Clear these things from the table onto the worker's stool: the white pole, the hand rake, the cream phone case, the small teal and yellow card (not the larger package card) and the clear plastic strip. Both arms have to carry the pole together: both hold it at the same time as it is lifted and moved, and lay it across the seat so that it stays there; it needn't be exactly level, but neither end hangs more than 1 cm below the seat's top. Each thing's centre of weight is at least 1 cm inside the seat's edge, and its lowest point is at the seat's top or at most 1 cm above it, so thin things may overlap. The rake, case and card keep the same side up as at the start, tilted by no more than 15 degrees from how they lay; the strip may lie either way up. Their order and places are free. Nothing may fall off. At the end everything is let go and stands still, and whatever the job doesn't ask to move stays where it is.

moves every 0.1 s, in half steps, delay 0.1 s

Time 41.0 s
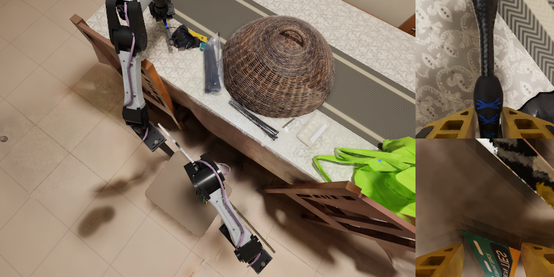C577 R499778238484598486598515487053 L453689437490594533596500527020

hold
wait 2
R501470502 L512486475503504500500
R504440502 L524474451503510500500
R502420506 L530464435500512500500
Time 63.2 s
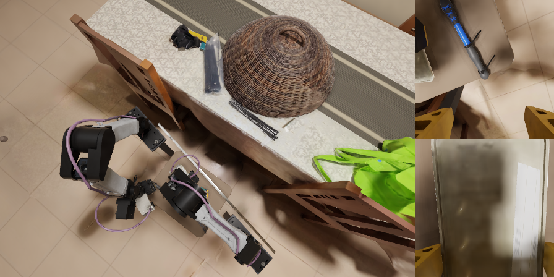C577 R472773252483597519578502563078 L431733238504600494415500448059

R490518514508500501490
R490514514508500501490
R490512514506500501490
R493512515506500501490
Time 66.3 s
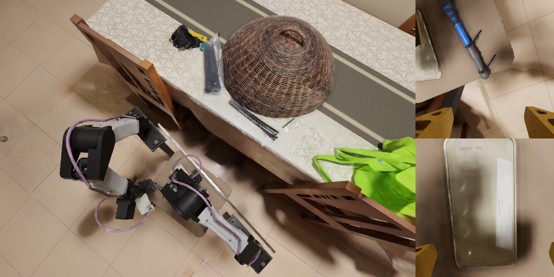C577 R475764254484596522580500560094 L431733238504600494415500448059

R599406533488550494500
R608414524484554492500
R604410527485554493493
R600404527487552495493
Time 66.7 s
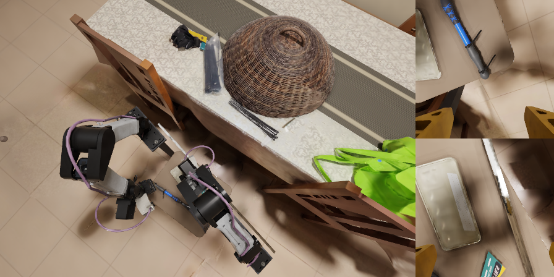C577 R489749261491597522593500538093 L431733238504600494415500448059

R601404524485552496486
R602406519485552496486
R602408516482552495486
R599406516482550498486
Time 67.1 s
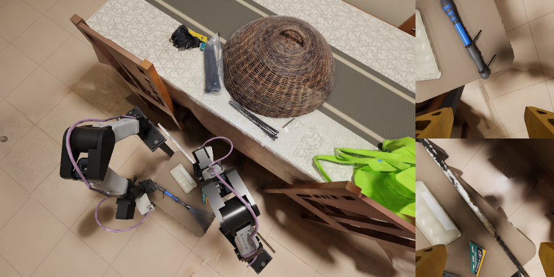C577 R505736268498598519599500511074 L431733238504600494415500448059

R597402522483550500486
R597398522484550502486
R594398519482550503486
R592398516483550504486
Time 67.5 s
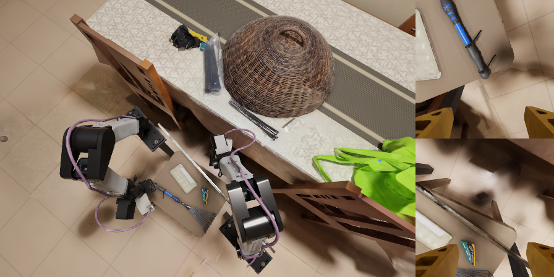C577 R522723274503599513599499484053 L431733238504600494415500448059

R590398513482548505486
R589398511483548507491
R588398514483546510500
R588400514484546512500
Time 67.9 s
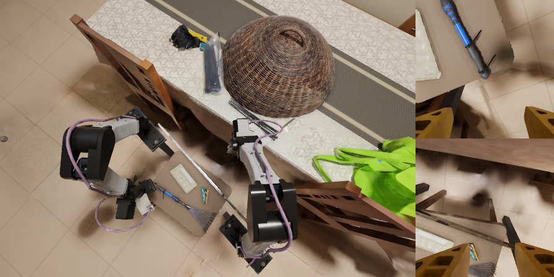C577 R539710281505600507591498459037 L431733238504600494415500448059

R589408515484542512500
R590422513480540514500
R560450499479530512500
R531470485479520512500
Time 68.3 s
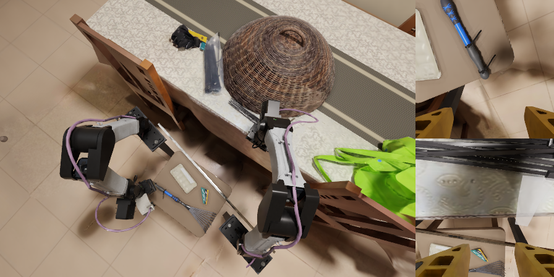C577 R556696290504600506579500439037 L431733238504600494415500448059

R507480475483512510500
R496482481487508509500
R500480490491508509500
R504480495494508509500
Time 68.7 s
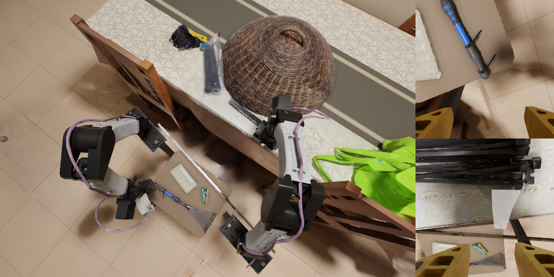C577 R560694289502600499576498434037 L431733238504600494415500448059

R508480497496510508500
R508482497495510506500
R501484494495508506500
R497486495496504505500
